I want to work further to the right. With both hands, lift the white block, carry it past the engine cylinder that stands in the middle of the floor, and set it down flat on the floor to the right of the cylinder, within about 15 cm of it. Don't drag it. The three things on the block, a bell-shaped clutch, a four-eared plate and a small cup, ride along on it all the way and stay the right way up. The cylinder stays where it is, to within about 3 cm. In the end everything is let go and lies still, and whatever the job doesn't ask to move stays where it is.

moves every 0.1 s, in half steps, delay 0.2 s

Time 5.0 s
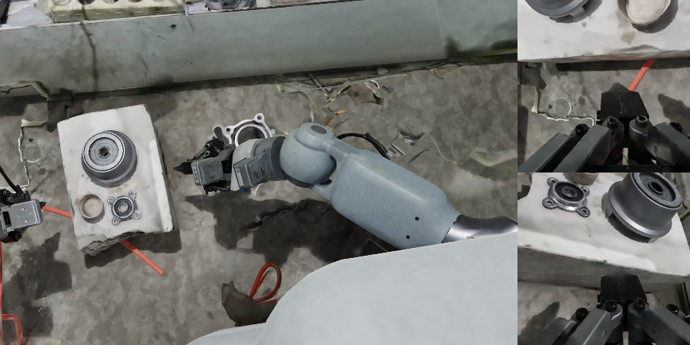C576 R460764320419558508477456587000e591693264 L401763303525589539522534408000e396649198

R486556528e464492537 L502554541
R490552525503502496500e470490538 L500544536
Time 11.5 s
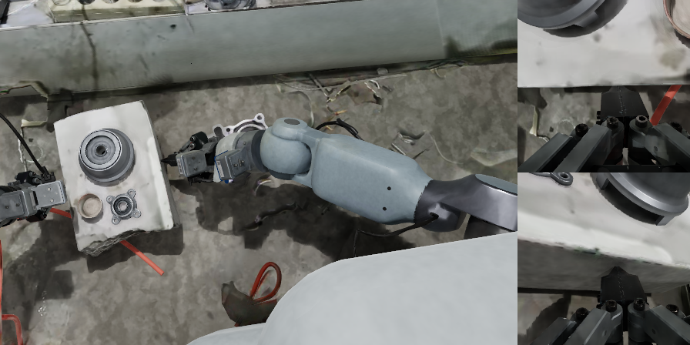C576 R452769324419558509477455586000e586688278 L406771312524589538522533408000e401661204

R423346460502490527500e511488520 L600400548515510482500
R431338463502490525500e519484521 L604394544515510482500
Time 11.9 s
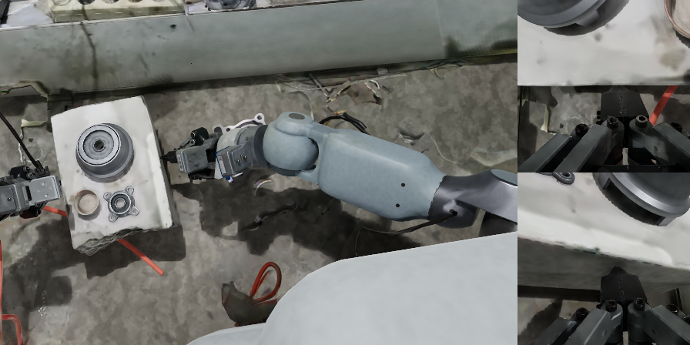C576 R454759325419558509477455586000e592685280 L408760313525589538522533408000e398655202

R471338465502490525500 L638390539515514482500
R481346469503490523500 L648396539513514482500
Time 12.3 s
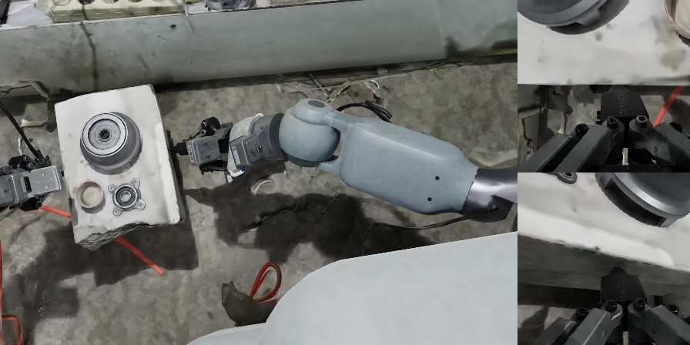C576 R462746324419558509477455586000e603681281 L416747314528588538522533408000e396649200

R508384475503492521500 L671428534511514479500
R512396476503492521500 L675432533511514479500
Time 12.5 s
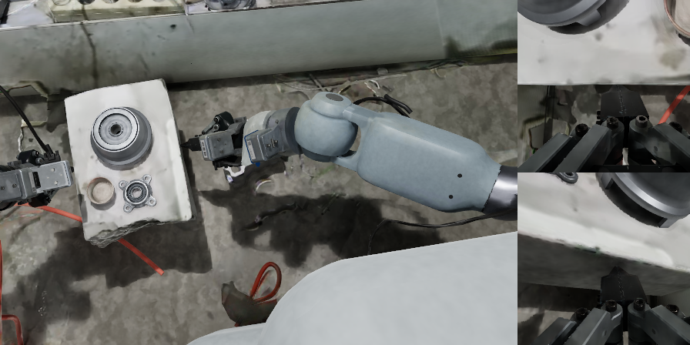C576 R469742325420559509477455586000e609679280 L423743315529588538521533408000e396649200

R513410470503492519500 L675438535513514480500
R509414467503492519500 L670440536515514480500
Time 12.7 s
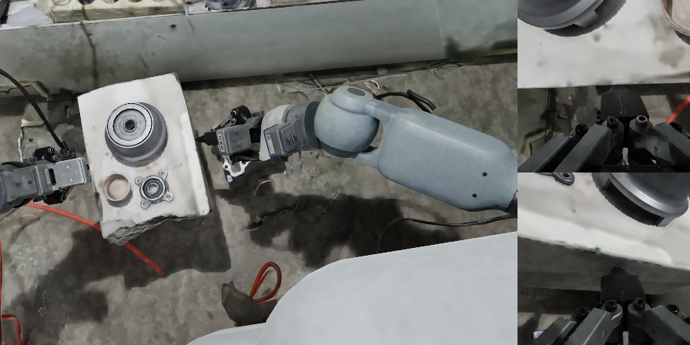C576 R477739327420559511478455586000e616676279 L431742315532587537521532408000e396651201

R507416465503492519500 L668444536516514478500
R507418467503492519500 L668444536514514478500
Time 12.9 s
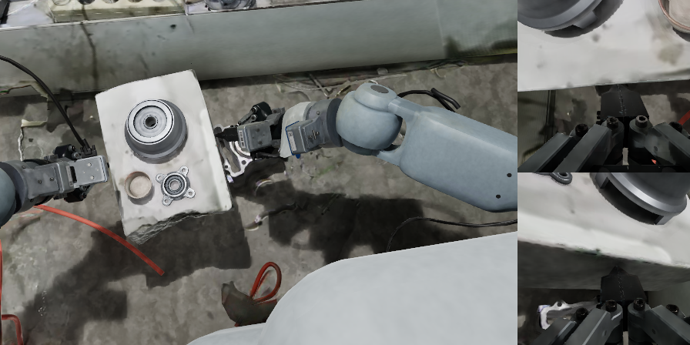C576 R485739328421561512478455587000e622673277 L440741316534586537520532407000e398654201

R507422469503492517500 L669444534514516478500
R507424471503494517500e535484473 L671442532514516478500
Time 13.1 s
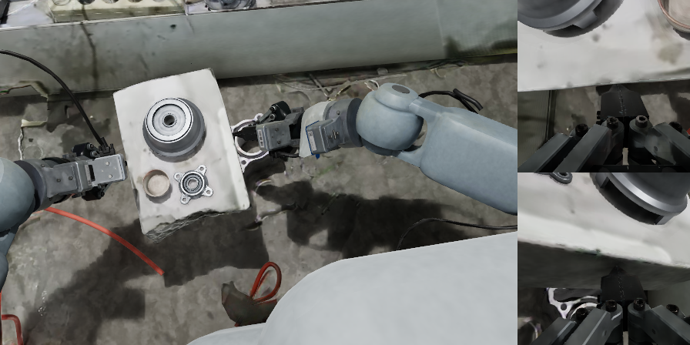C576 R493738329422562513479455587000e628670275 L448741317537585537520532407000e400657203

R504424472503494517500e533484471 L669442530514516478500
R504426472503492517500 L669442530514516478500
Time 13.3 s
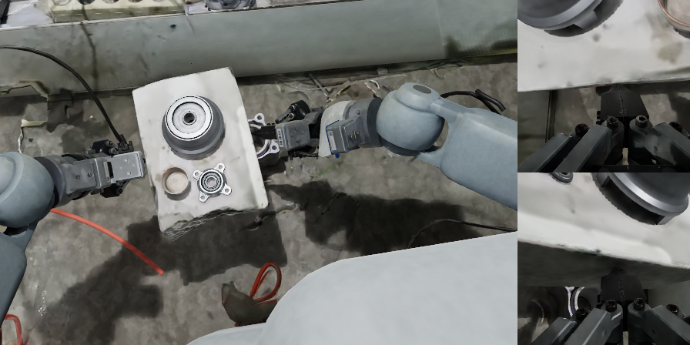C576 R504738330424564516480455587000e634666271 L458741318540584537518532407000e402662205

R504428472503492517500 L672440529514514478500
R504430472504494515500 L672438529514514476500
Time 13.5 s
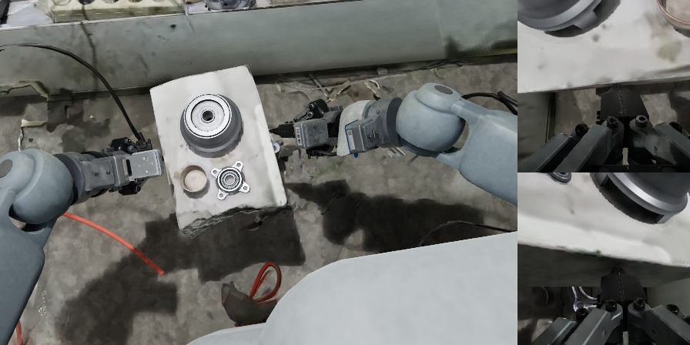C576 R510738330426565517480455587000e637663269 L464741319542583536518532407000e404665206

R502432474504494515500 L670438528514514476500
R500432476503494517500 L668436526514516478500
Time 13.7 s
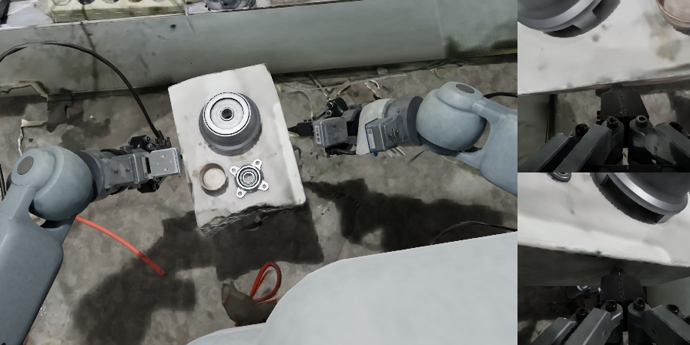C576 R518738331428567518480455587000e642659267 L472741320545582536517531407000e407668209

R497432477503494517500 L666436526514516478500
R497434479503494517500 L668434524514514478500
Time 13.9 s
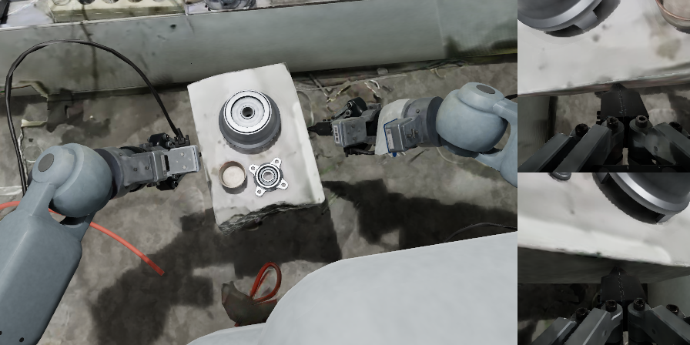C576 R526738332429568520481455587000e646655264 L480741321548580535516531407000e410672211

R497436481503494517500 L669434522514514478500
R495436483504494515500 L667436520514514478500
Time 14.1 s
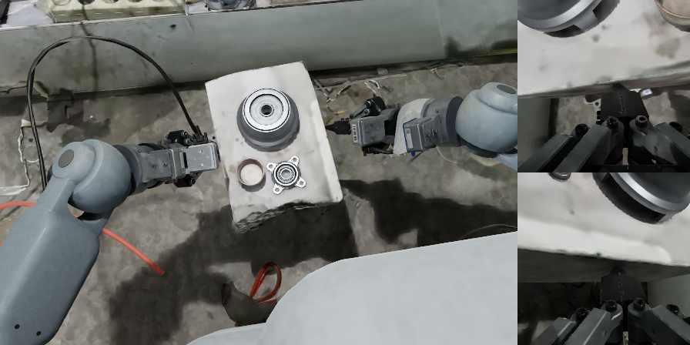C576 R534738333431570521481455588000e649650262 L488741322550579535515532406000e413675214

R495440483504494515500 L669434520512514478500
R490440484505492517500e516476478 L667438520512512478500
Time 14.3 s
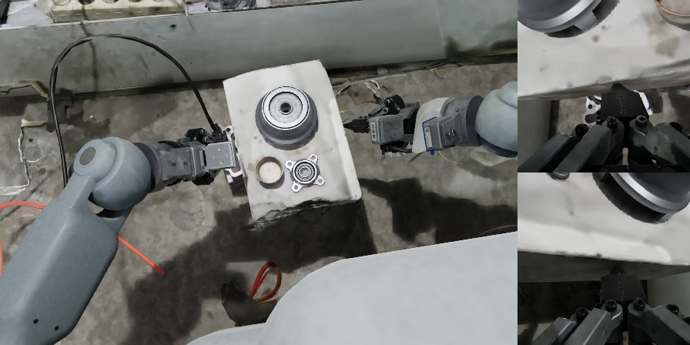C576 R545738334434572523482456588000e653644260 L499740323553578535514532406000e417679217

R488450484505492517500e513482480 L665444519512512478500
R492460487503494517500 L671448520511512479500
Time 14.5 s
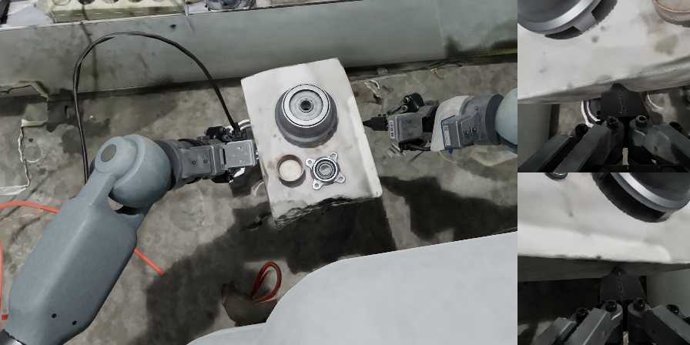C576 R550738334435572524482455588000e654641258 L504740324554577534514532406000e420681218

R496478489502496514500 L675456521511510479500
R491488491504496515500 L673460521513510480500
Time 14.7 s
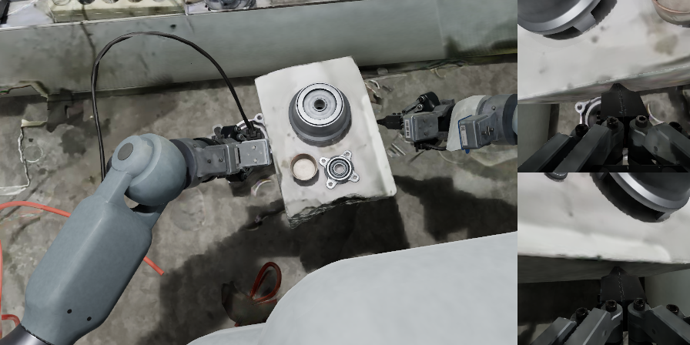C576 R557738335437573525482455588000e656638257 L511742324556576534513532406000e424684221

R473502490503494517500 L661476519511510479500
R462514486501492518500 L651486519511510479500
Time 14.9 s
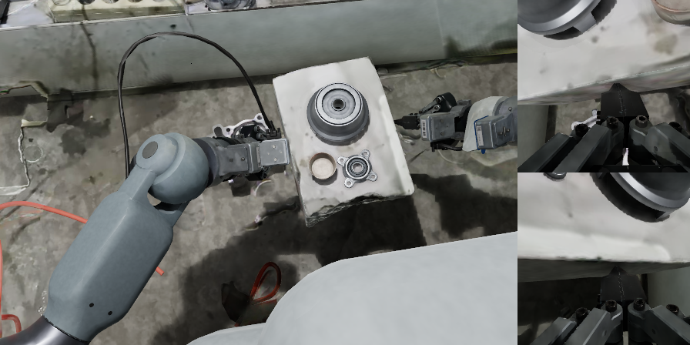C576 R565742337439575527484455588000e657636256 L519745325557575534514532406000e429687223

R444528481501492518500 L636496521511510479500
R430536481501492518500 L626498523513508480500
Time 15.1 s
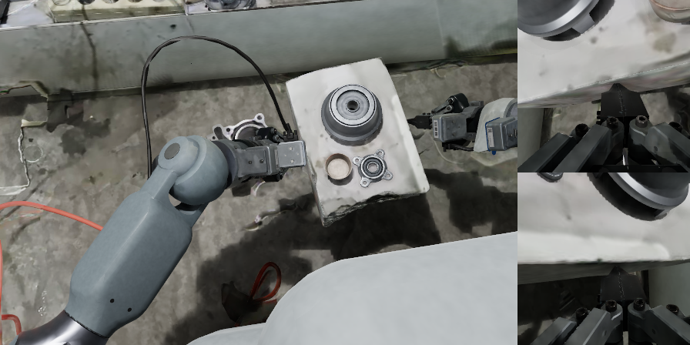C576 R571747338441576528484455588000e656638255 L526751326557575533513532406000e433689224

R416534479501492520500 L616494524513508482500
R410528478501492520500 L612488523513508480500
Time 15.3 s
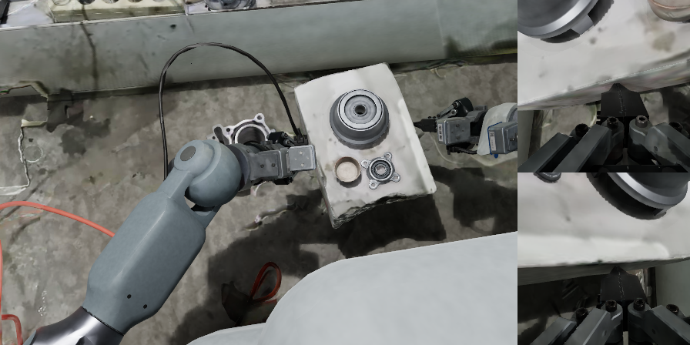C576 R574754339443577529484455588000e655641256 L529758326558575533513532406000e437691225

R406518477501492522500 L610476523513508480500
R402508479501492522500e474554496 L607466525513506480500
